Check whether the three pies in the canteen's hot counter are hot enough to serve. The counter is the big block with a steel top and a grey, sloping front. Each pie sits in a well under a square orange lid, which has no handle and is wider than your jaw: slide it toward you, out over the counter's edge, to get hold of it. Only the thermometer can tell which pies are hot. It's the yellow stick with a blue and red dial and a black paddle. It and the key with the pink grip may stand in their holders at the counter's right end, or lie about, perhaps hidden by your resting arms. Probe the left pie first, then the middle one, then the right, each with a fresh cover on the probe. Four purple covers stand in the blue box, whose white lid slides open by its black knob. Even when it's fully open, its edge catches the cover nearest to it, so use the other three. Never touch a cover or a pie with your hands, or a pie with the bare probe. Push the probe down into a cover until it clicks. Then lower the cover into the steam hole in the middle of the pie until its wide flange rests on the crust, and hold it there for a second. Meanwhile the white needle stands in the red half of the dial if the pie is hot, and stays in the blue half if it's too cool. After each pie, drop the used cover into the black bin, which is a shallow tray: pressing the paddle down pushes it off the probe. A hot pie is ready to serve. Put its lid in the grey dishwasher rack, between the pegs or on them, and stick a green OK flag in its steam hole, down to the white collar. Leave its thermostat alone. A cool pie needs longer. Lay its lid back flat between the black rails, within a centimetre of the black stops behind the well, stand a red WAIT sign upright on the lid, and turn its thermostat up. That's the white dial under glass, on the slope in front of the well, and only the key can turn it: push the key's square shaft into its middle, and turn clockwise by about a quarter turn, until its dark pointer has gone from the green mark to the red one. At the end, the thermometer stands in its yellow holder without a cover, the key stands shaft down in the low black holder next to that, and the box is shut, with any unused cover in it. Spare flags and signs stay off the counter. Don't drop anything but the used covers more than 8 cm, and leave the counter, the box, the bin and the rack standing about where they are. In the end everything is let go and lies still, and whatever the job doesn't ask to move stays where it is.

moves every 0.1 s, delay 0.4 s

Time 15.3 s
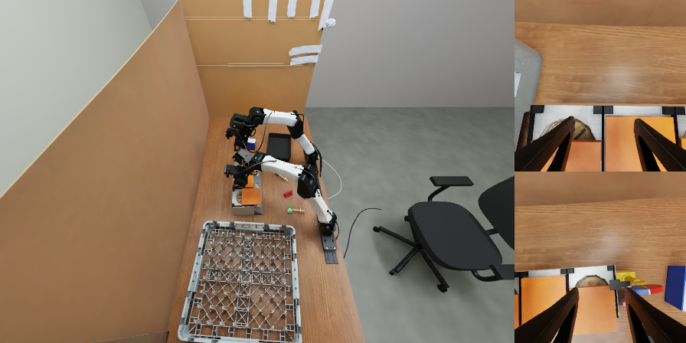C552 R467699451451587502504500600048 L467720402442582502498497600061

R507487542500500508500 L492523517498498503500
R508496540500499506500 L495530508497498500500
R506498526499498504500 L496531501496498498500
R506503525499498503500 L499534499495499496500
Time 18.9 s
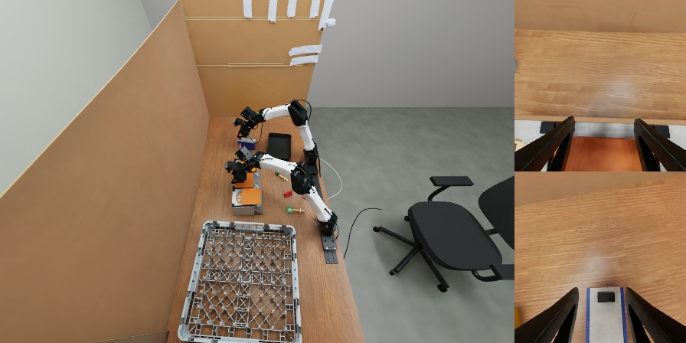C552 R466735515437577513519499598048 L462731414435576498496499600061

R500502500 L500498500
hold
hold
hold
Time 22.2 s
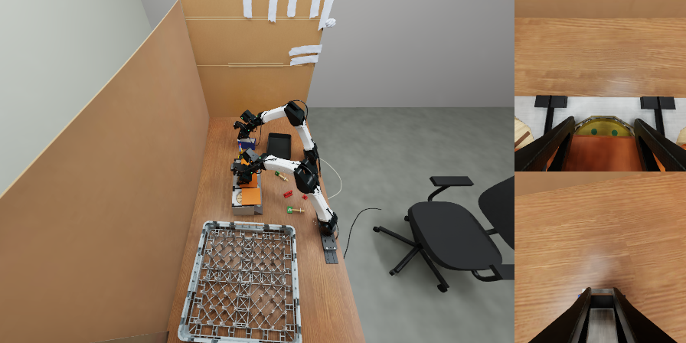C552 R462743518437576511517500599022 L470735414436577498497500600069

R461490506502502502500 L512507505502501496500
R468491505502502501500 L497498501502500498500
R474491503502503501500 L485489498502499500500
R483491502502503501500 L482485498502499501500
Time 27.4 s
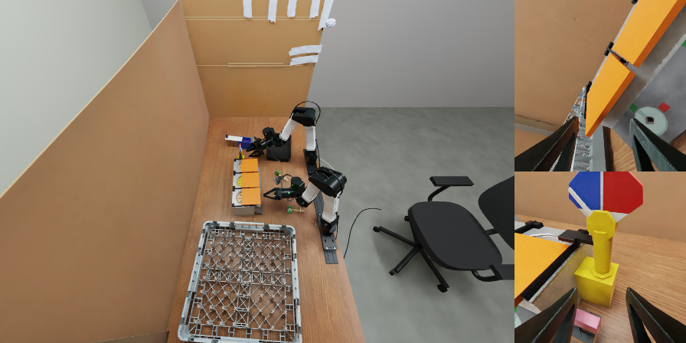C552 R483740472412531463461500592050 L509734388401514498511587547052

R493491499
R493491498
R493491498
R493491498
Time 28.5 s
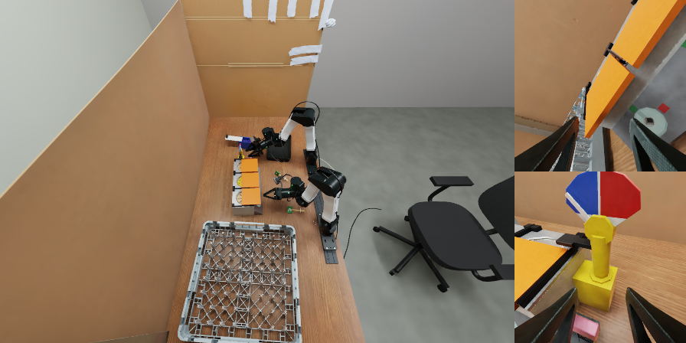C552 R482739472412529463462500592050 L509734388401514498511587548052

R496494498
R496494499
R497495500
R498497501
R499497501
R500498500
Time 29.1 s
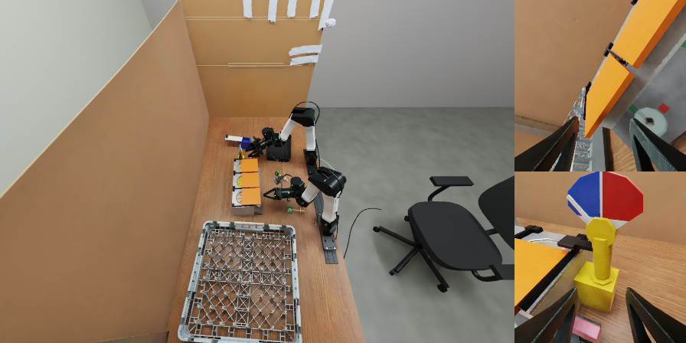C552 R481739472412529463462500592050 L509734388401514498511587548052

hold
hold
hold
R497501499 L499501500497500499500
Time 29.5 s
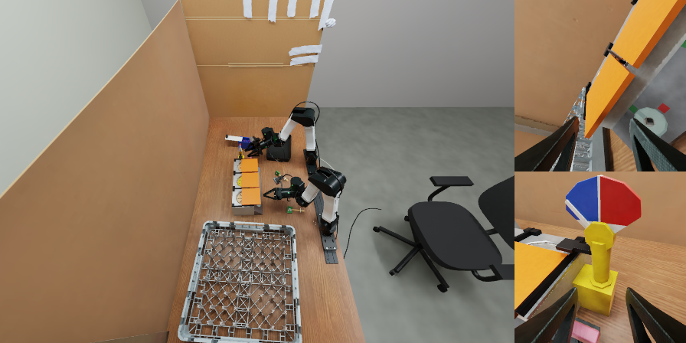C552 R481738472411528464462500593050 L509734388401514498511587548052

R494503498499500499500 L498503500494500499500
R491504497 L496503500489500499500
R491507497499500499500 L494503499486501499500
R492509497 L493502499482501499500
R493509497 L492502500478502498500
R489509496 L488502501477502498500
R486509495 L484503500476503498500
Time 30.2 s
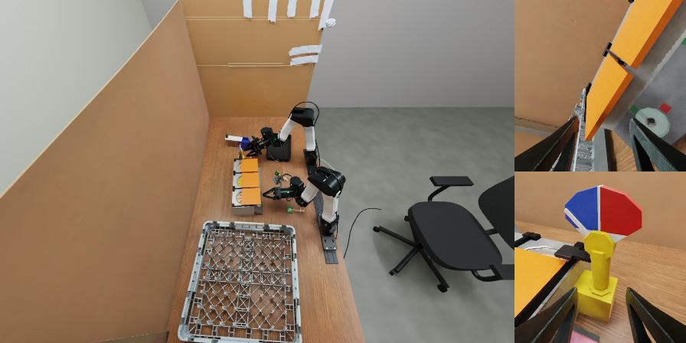C552 R478737471411527463462500592050 L508735388401514497512590541052

R484510494 L482503500477503498500
R484511495 L482504501478504498500
R489509497 L487503502483504498500
R495507500 L491503502486503498500
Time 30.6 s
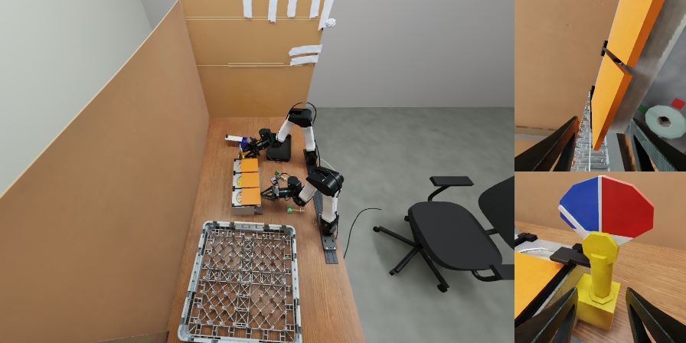C552 R475739469411527463461500592050 L503734388401514495512597522052

R499506501500500499460 L496503502491503499500
R499505501500500499460 L498503502495502499500
R499505501500500499472 L500503501497501499500
R500505501500500499478
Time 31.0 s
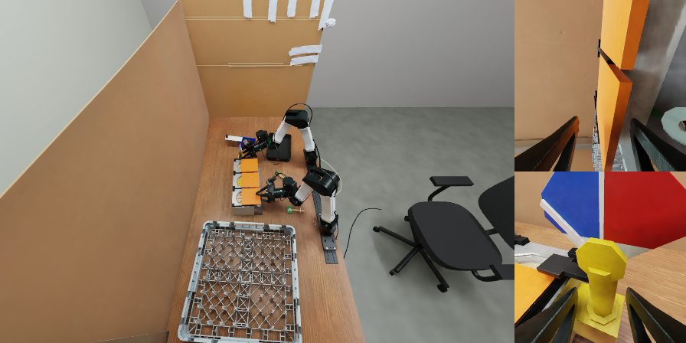C552 R471740467411527463462500592050 L498735388401514495514599505052

R500505501500500499478
R500506501499500499478
R500505501 L500501501499501499460
R500506501 L500501501500501499460
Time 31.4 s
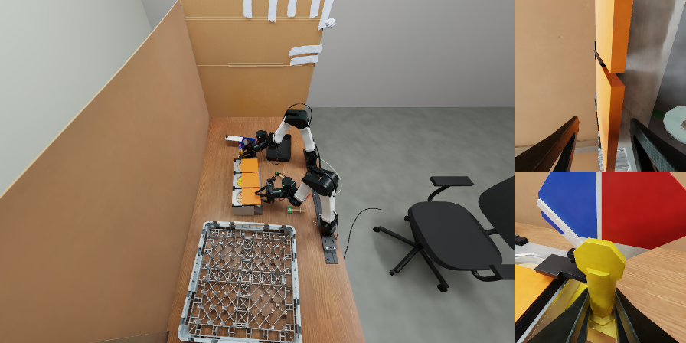C552 R471740467411527463462500592023 L498735388401515496515599500052

R500506501 L500500501500500500467
R500505501 L500499500500500500486
R500506501 L501504499499500498492
R500506501 L502506500499501498492
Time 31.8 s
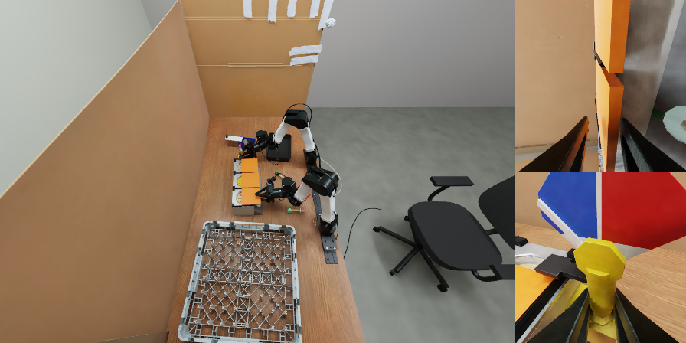C552 R471740467411527463462500592023 L498736388401515496515599499014

R500506501 L502506500499501498492
R500506501 L502497500499501499492
R500506501 L501489500500501500492
R501493501500500500490 L501489500
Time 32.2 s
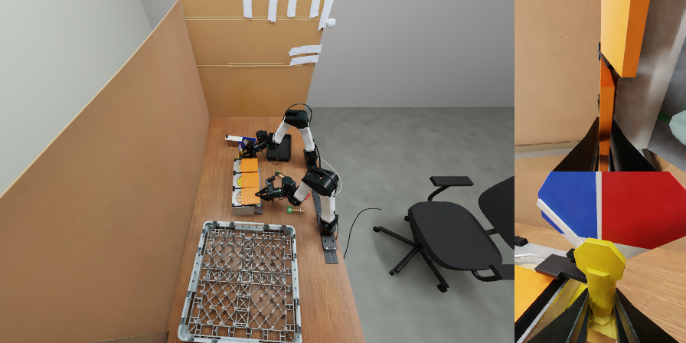C552 R470740468411526463462500592023 L497734388401513496513599501008

R502481501500500501490 L501491500
R503470500500501503490 L508491498501500500492
R504460500501501505490 L513489496500500499492
R504451501501502507490 L520480495
R504448501501502508490 L526472495
R504450501500502508490 L521472485502500501492
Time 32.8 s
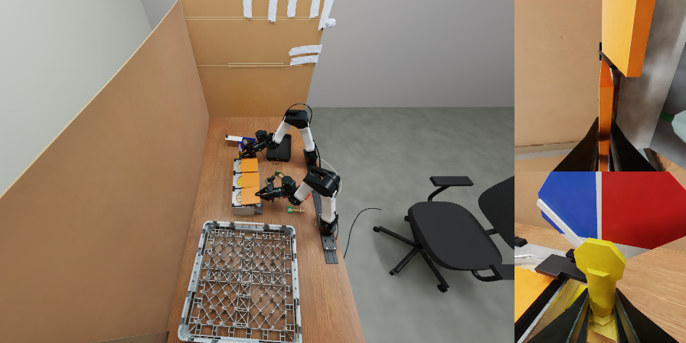C552 R471740467411528463462501592023 L497733388401514496514599500008

R504453501500502507490 L514476473503499502492
R505462506501503505490 L507485463
R506468512501503505490 L503490457
R506473516502504505490 L502491459
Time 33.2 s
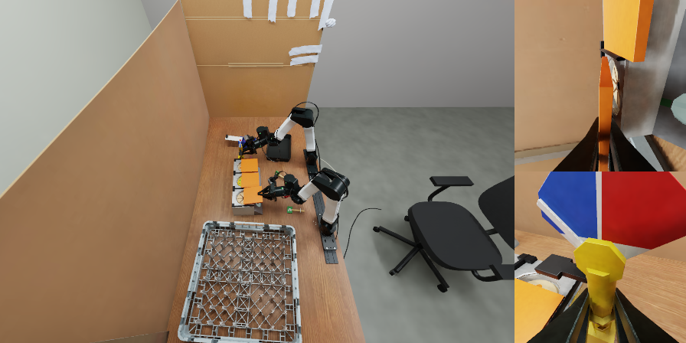C552 R471728468410524465463499593023 L502728387402517497517598497008

R510478524502505504490 L502491462500503500492
R514481532502506503490 L502491463500504500492
R518483536502507503490 L502491463501505500492
R516487523502504503490 L504493479501506501492
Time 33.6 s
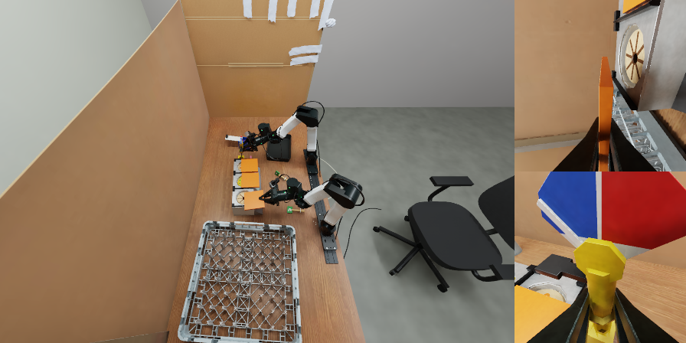C552 R473723469409523466465499594023 L502724373402517492517599500008

R519492522502503502490 L504494484501506501492
R522495527501503501490 L504496483500506500492
R524493536502505501490 L503494475500504500492
R525492537502506501490 L502489481501505502492
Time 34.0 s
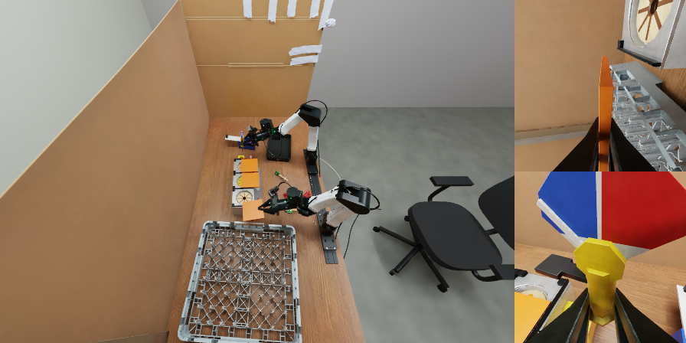C552 R475719480406522475474499597023 L501721358402517491517599501008

R525492535503505501490 L500486490501505504492
R525493533503505501490 L498483495501505505492
R524497532502504500490 L499485499500504504492
R522500526502503500490 L500485501500503504492
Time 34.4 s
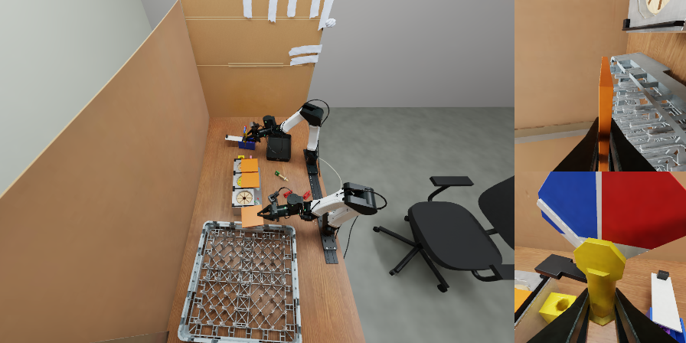C552 R479720492404522482482499598023 L500720350402518492518598501008

R520501521501502500490 L500485503501503505492
R516502514501501500490 L500484502501502505492
R513506508501500500490 L500485501501501505492
R511510505502500500490 L500485501501501505492
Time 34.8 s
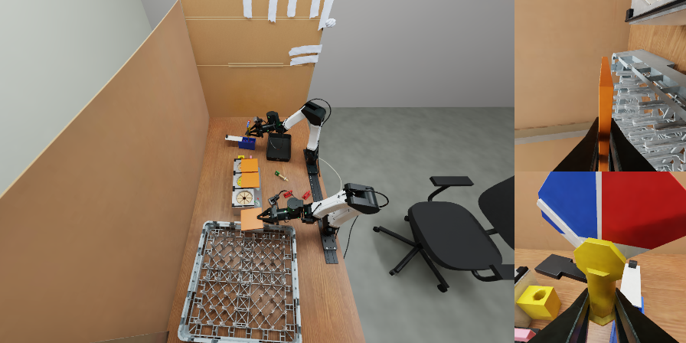C552 R485720506403523491490499600023 L500720348402519495519598500008

R510513504 L500485501501500505492
R510515503 L500485500501500505492
R509515501 L500485500501500505492
R508514498 L500485500501500505492
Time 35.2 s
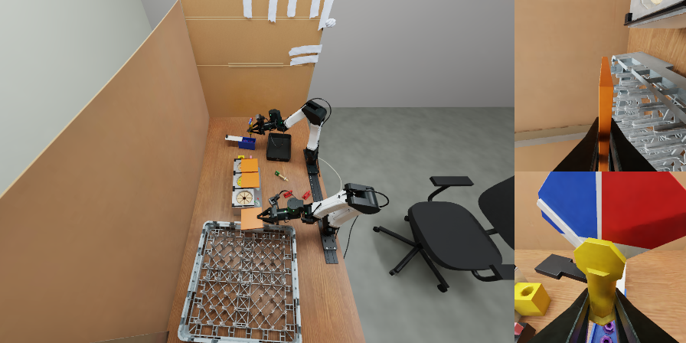C552 R487720511403522494493498600023 L500719348402519496519598500008

R507514497 L500485500501500505492
R507515497 L500485500501500505492
R507512497 L500487500501500504492
R507508497 L500491500
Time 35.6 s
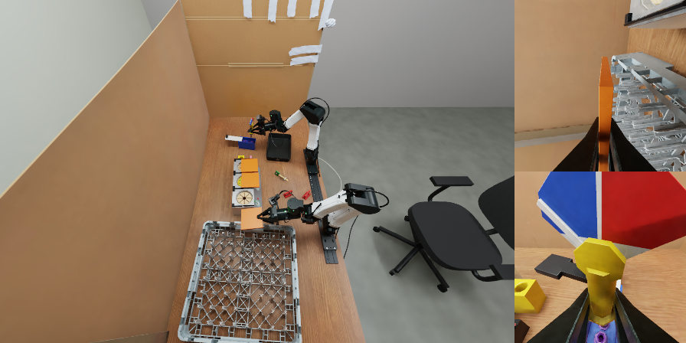C552 R488723512403522494494498600023 L500719348402519496519598500008

R507505497 L499494500
R507504497 L499496501
R507504497 L499496501
R507504497 L499497500
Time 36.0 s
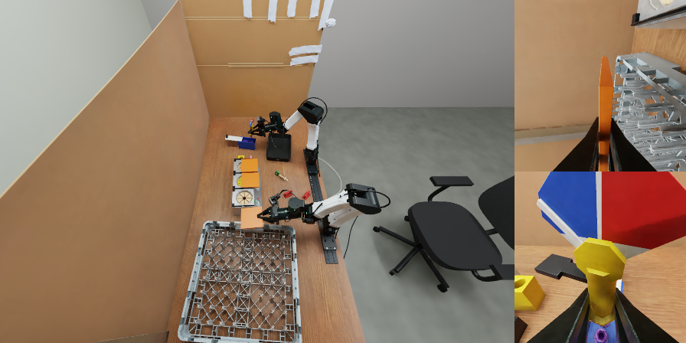C552 R488726512403523494494498600023 L500717348401515496515599501008

R505502498 L499497500
R503499499 L499497501
R502497500 L499497500
R501497500 L499497500
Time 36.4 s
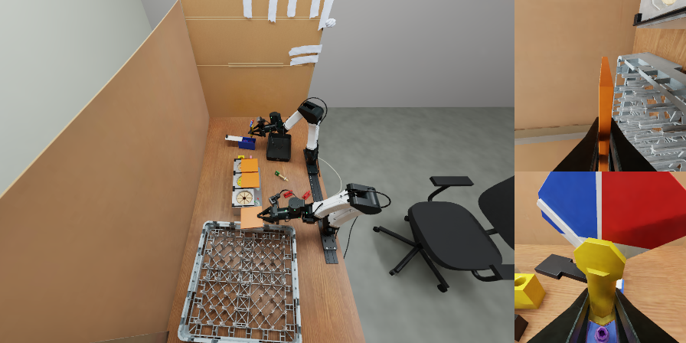C552 R489727512403523494493499600023 L500717348401515496515599501008

R501497500 L499497501
R501497500 L499497501
R501497500 L499497500
R501497500 L499497500
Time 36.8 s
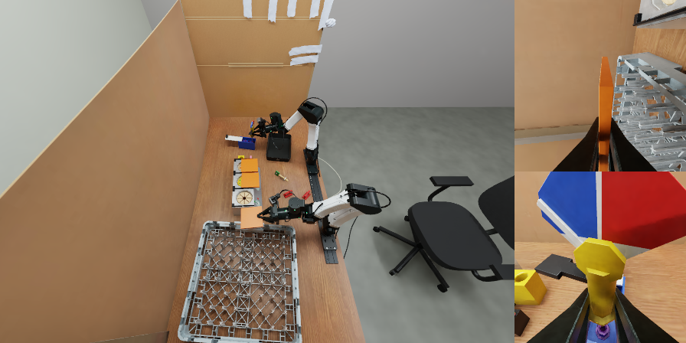C552 R489727512403524493493498600023 L500717348401515496515599501008

R501497500 L499497501
R501498499 L499497501
R500497499 L499497500
R500497500 L499497500
R500496500 L499497501
R500496500 L499497501
R500496500 L499497500
R500496500 L499497500
R500496500 L499497501
R500496500 L499497501
R500497500 L499497500
R500497500 L499497500
L499497501
L499497501
R499501501 L499497500
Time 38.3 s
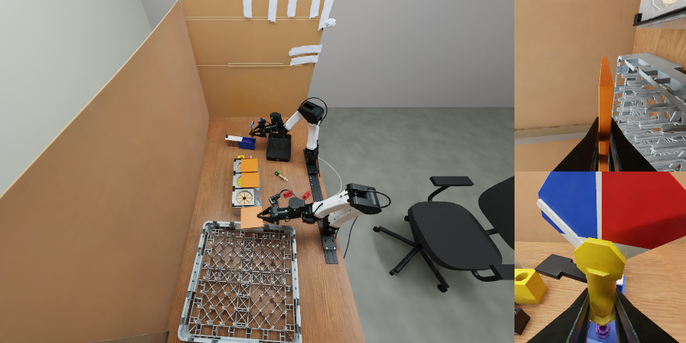C552 R490727511403524493492498600023 L500716348401515496515599501008

R499504502501501499490 L499497500
R499507502 L499497501
R498509502 L499497501
R498511503 L499497500
R499514503499502497490 L499497500
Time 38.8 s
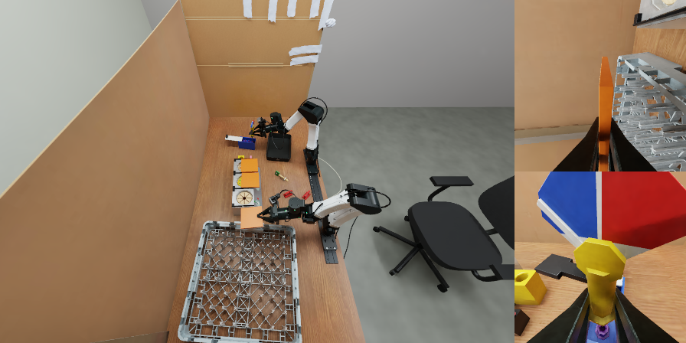C552 R490727512403523493492497600023 L500716348401515496515599501008

R499518502497502496490 L499497500
R499522502497501495490 L499497500
R499524502496502494490 L499497501
R499524501496501495490 L499497501
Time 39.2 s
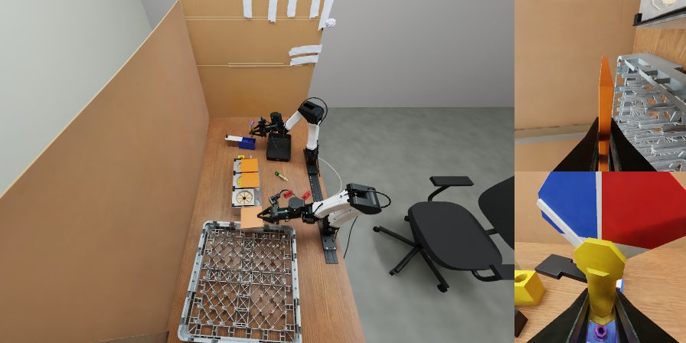C552 R489726512403522493492495600023 L500716348401515496515599501008

R499523500497500495490
R499524499497499495490
R498523499497499496490
R498522499498499497490
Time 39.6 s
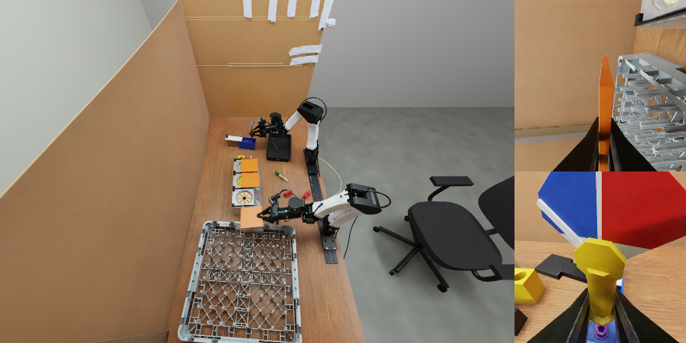C552 R489728512403523493492497600023 L500716348401515496515599501008

R498522499498499497490
R499520498498499497490
R499520498498499496490
R499521498498499496490
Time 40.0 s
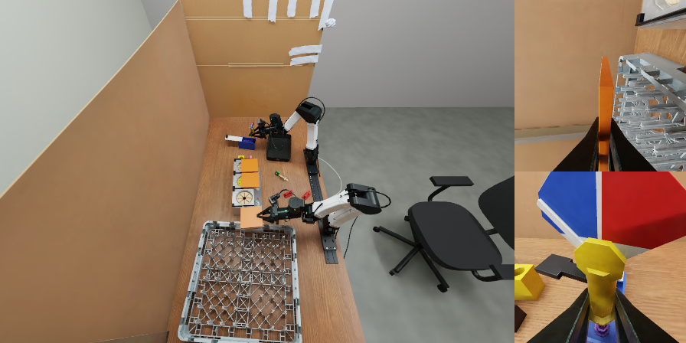C552 R489731512403525493492497600023 L500716348401514496514599501008

R499523498498499496490
R498523498498499496490
R499522498498499496490
R499522498498499497490
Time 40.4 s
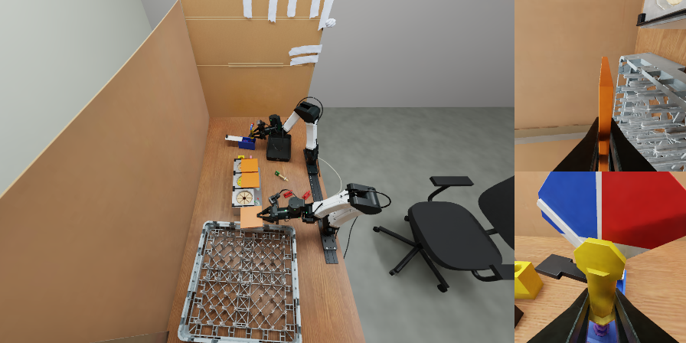C552 R489733512404525492491497600023 L500715348401514496514599501008

R500522498497499496490
R501523497496499495490
R502523497496500495490
R503525497496500494490
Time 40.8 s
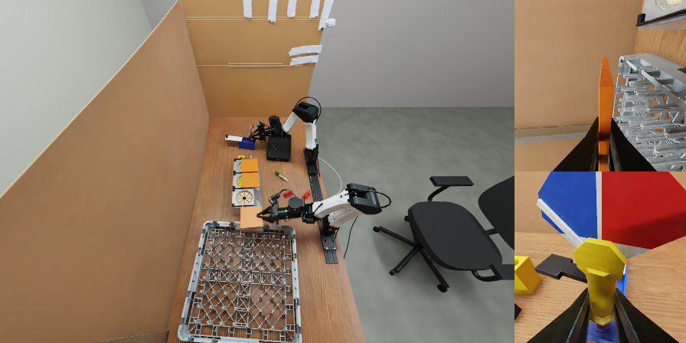C552 R489736512404526492491497600023 L500716348401514496514599501008

R504525497496501493490
R504526497495501493490
R505528497495501492490
R506531496494501492490
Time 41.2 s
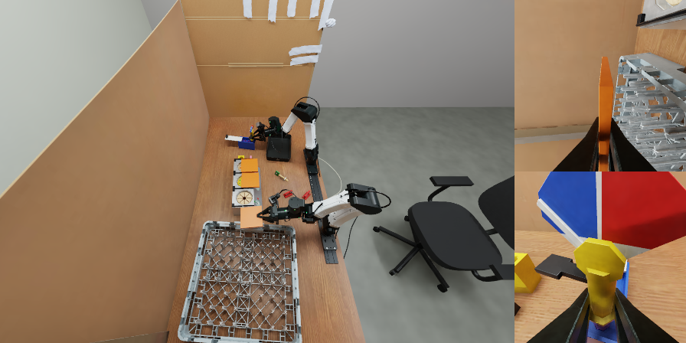C552 R489738512404527491490498600023 L500716348401514496514599501008

R507533496494502491490
R507535496493502490490
R507533496493502491490
R506531496494502491490
R506531496494502491490
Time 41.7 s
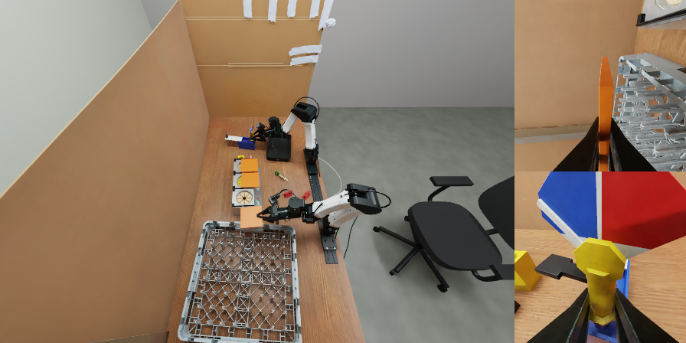C552 R489740512404528491490498600023 L500716348401514496514599501008

R506531496494502492490
R506531496494502492490
R506531496494502491490
R506531496494502491490
R506531497494502491490
R506531496494502491490
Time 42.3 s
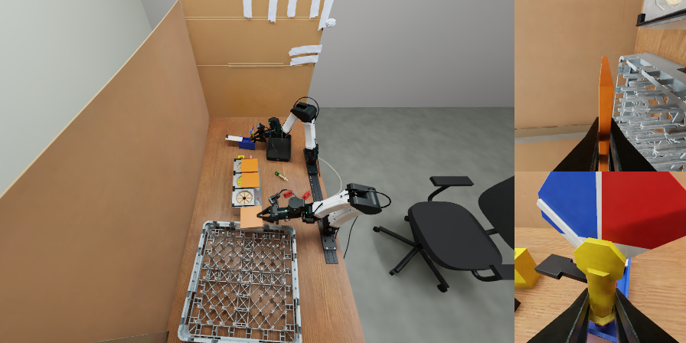C552 R489740512405528491491499600023 L500716348401514496514599501008

R506531496494502491490
R506531496494502491490
R506530497494502491490
R506531497494502491490
R506529497494502492490
R500511497498500497490
R495493498501499501490
R495495498500499501514
R496496499
R496496500
R496496500500499501489
R496496500500499500489
R496496499500499500495
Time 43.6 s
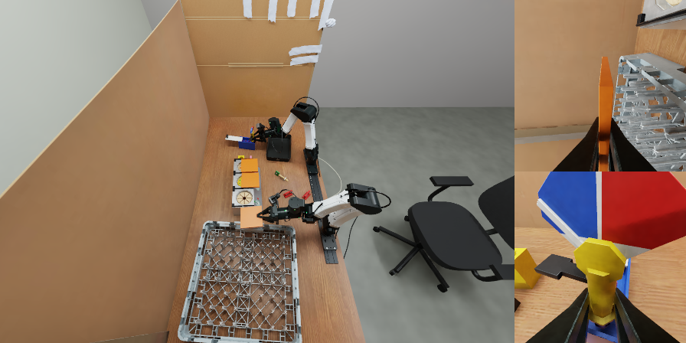C552 R489740512405528491491499600036 L500716348401514496514599501008

R496494499
R495493500
R495493500
R498508498499500499500
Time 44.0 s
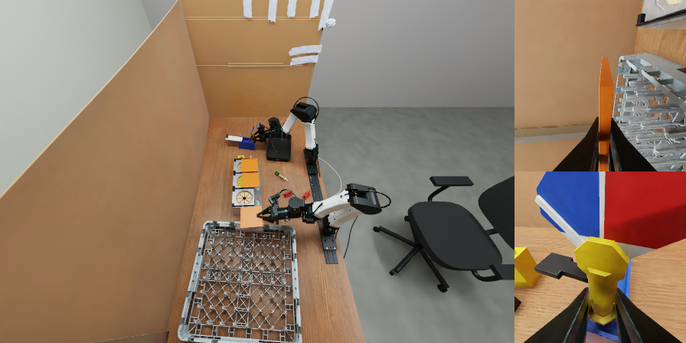C552 R490741511405530491491500600025 L500716348401514496514599501008

R500522497497502495500
R501526497496502494500
R501523497496502494500
R501520497497501495500
R501520496497501495500
R501520496497501495500
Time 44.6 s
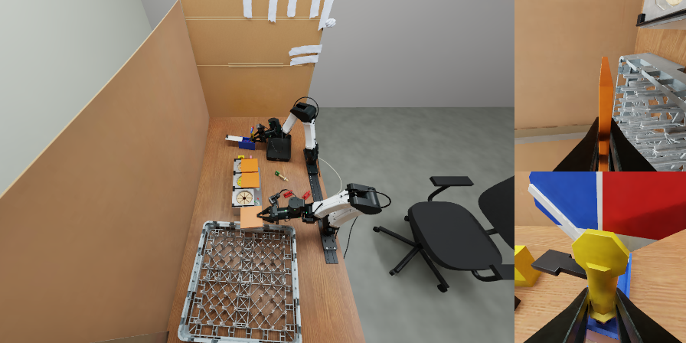C552 R490742512405530492491500600025 L500716348401514496514599501008

R501520497496501495475
R501520497496501495475
R501521496496501495478
R501520497496501495478
R502521496496501494478
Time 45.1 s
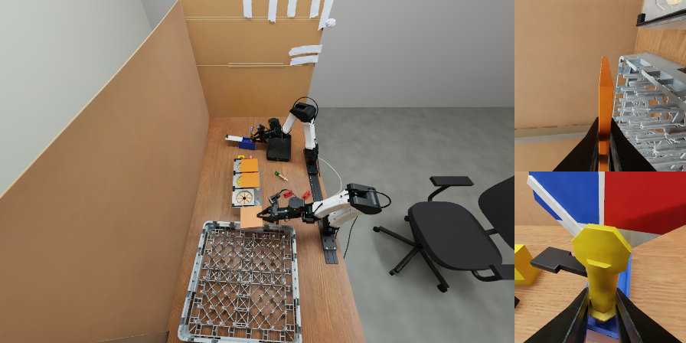C552 R490742512405530492491500600023 L500716348401514496514599501008

R502521496496501494490
R502520497496501494490
R498509498498500498490
R494497499500499501490
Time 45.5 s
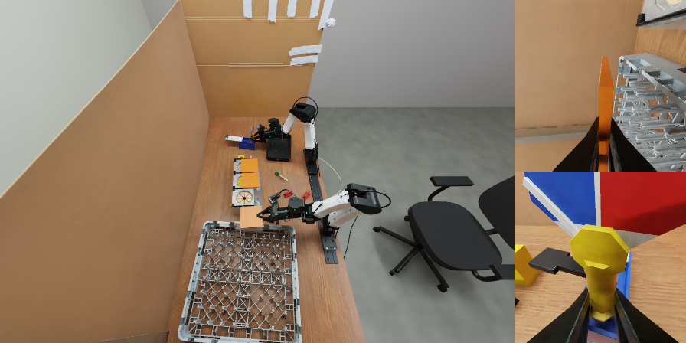C552 R489742512405530492491500600023 L500716348401514496514599501008

R494486498501500502490
R495475498502500504490
R495463498502501505490
R495454498503501507490
R494444499503502507490
R493439500503502507490
R492438497503501507490
R490437493503499508490
R494455479501497505490
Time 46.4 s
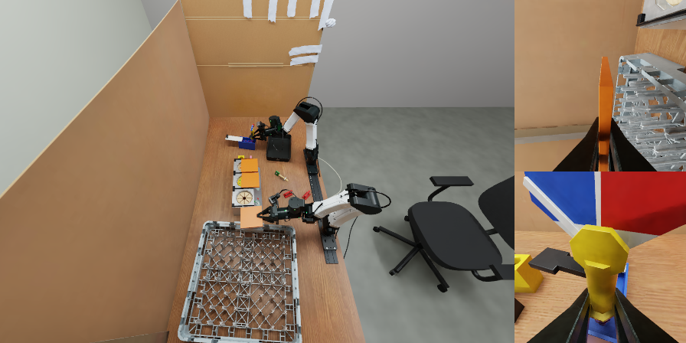C552 R490733511404528493492498600023 L500716348401514496514599501008

R497470468500495503490
R498481473500496502490
R498484470499495502490
R497485466499495501490
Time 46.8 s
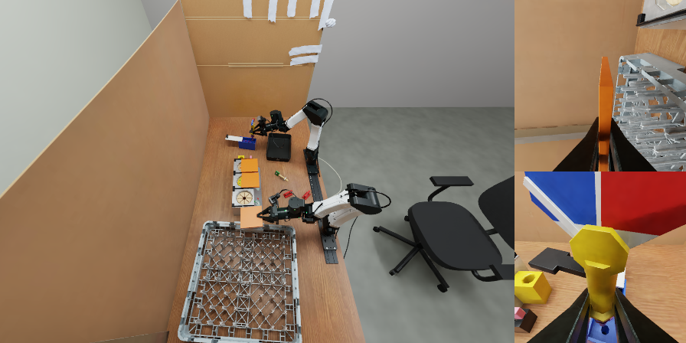C552 R490721508404526492491497600023 L500716348401514496514599501008

R496481458499493501490
R497481471500496502490
R494471467500495504490
R490462458500494506490
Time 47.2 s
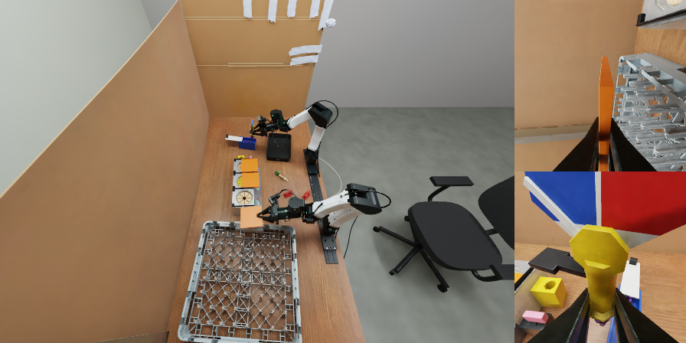C552 R490717498405526485484498599023 L500716348401514496514599501008

R489459451500492506490
R490459455500493507490
R491461461500495506490
R492467473500497505490
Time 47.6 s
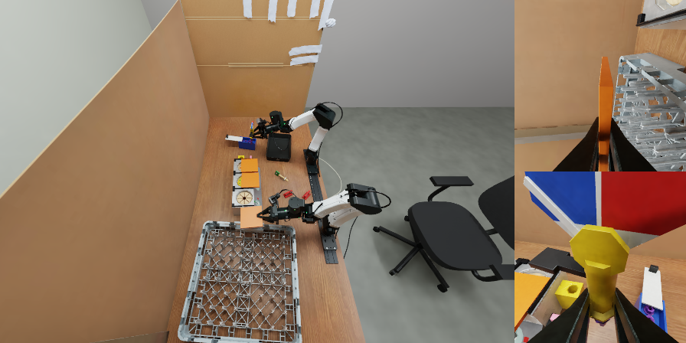C552 R489713484406526477475498597023 L500716348401514496514599501008

R492467472500497506490
R491467468500496506490
R491467460499494506490
R493468472499496506490
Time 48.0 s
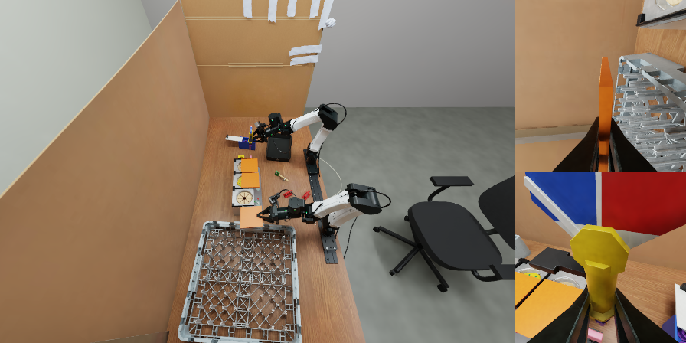C552 R488707469409525467465498594023 L500716348401514496514599501008

R492472472499497505490
R491475467499496504490
R490476458498495504490
R490479471498497504490
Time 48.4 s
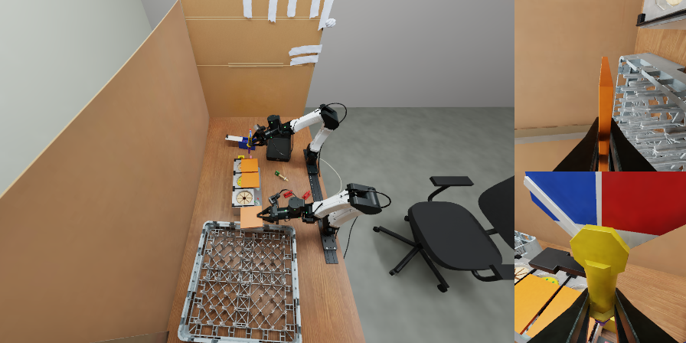C552 R487704458412524460458497591023 L500716348401514496514599501008

R489484472498497503490
R488484468498497503490
R488480458498495505490
R489479469498496505490
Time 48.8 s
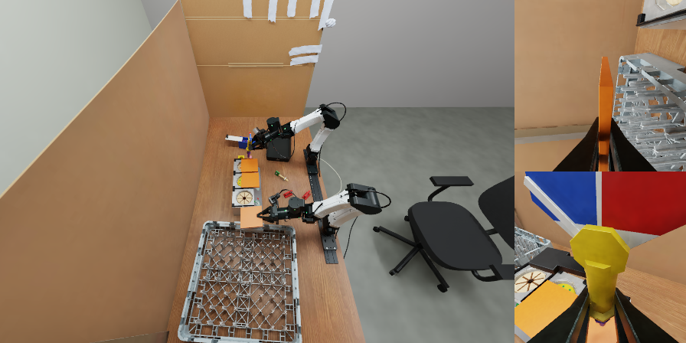C552 R487702446415523453451497587023 L500716348401514496514599501008

R489481470498497505490
R488484465497496504490
R489485456497494504490
R490485468497497504490
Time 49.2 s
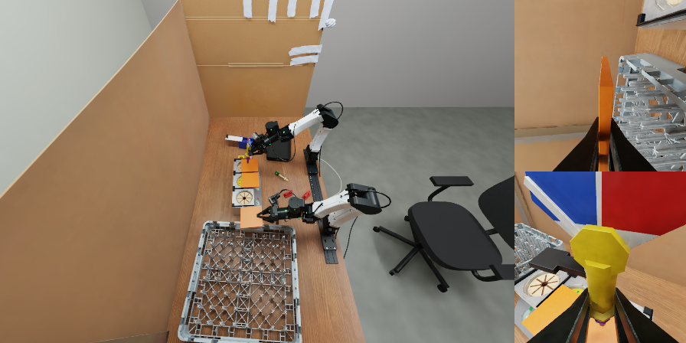C552 R486702435418523447445497584023 L500716348401514496514599501008

R490485468497497504490
R489486465497497504490
R488488456497495504490
R490488467497497503490
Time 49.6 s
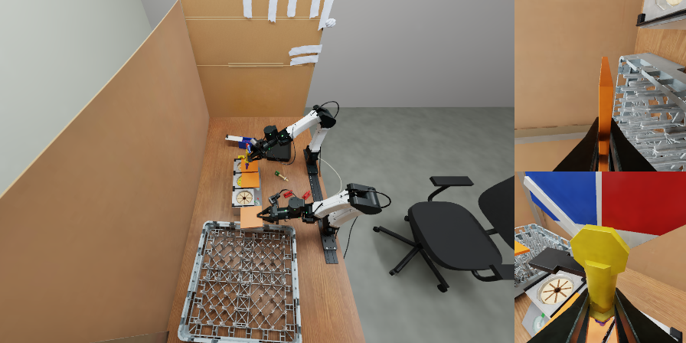C552 R485703424422523441439498580023 L500716348401514496514599501008

R490487467497496503490
R489486464497496504490
R489487454497494505490
R492488465497496504490
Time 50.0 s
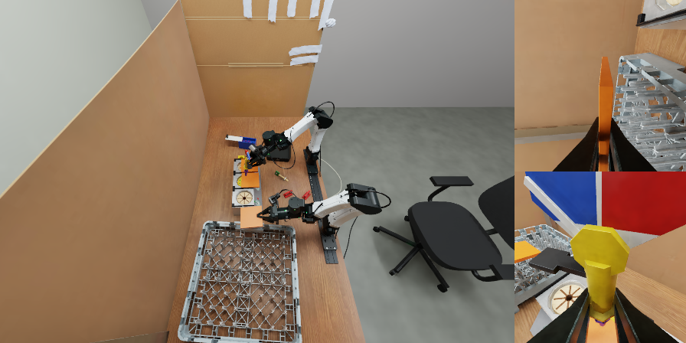C552 R484704412426522436434498575023 L500716348401514496514599501008

R492490466497496503490
R490489463497496504490
R490490458496495504490
R492498463497496503490
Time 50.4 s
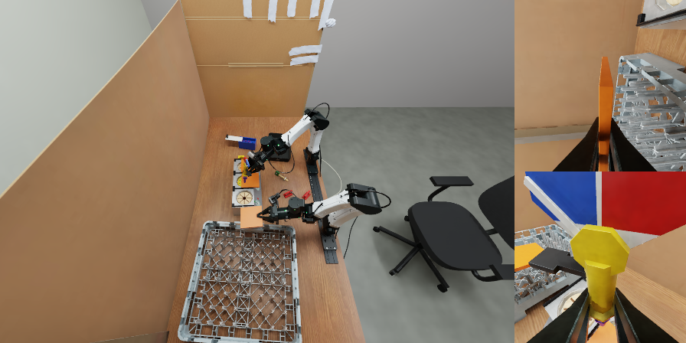C552 R483705401431522431429497571023 L500716348401514496514599501008

R492502473497498503490
R492500481497499503490
R493500487497500502490
R495498491497501501490
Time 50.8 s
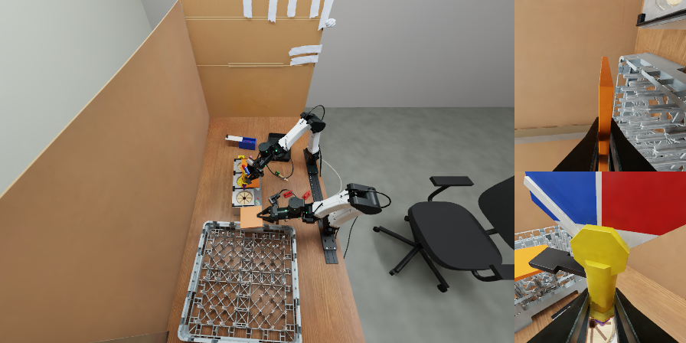C552 R482707391435521427425497566023 L500716348401514496514599501008

R496498493
R497501493498501500490
R498505494
R499508495
